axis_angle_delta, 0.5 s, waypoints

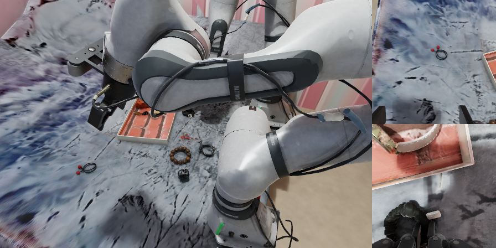R 356 -206 17, 0 0 -100, 3 -100 0, 13. L 346 359 388, 46 -1 -89, 1 -100 1, 89. Camera -21 701 767, 30 -69 -66, -91 -40 0

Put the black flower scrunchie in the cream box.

right position: 1.1 1.4 5.9; rotation: 0.25 0.90 -0.37 0.1; gripper: 0.0
left gripper: 8.9
